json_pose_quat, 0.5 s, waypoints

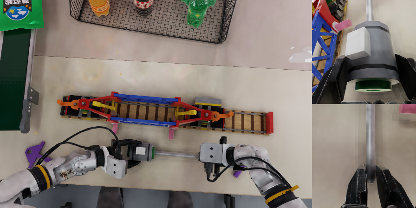R 206 -158 33, 3 60 -80, 100 -5 0, 11. L 212 25 31, 21 -88 -43, -86 4 -50, 53. Camera 139 -29 850, 26 1 -97, 3 -100 0
{"right": {"position": [0.206, -0.158, 0.033], "rotation": [0.221, -0.685, -0.655, -0.230], "gripper": 0.011}, "left": {"position": [0.212, 0.025, 0.031], "rotation": [0.194, 0.484, -0.693, 0.498], "gripper": 0.053}}

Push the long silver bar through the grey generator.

{"right": {"position": [0.206, -0.143, 0.033], "rotation": [0.222, -0.687, -0.654, -0.228], "gripper": 0.000}, "left": {"position": [0.211, 0.024, 0.032], "rotation": [0.195, 0.484, -0.693, 0.497], "gripper": 0.012}}
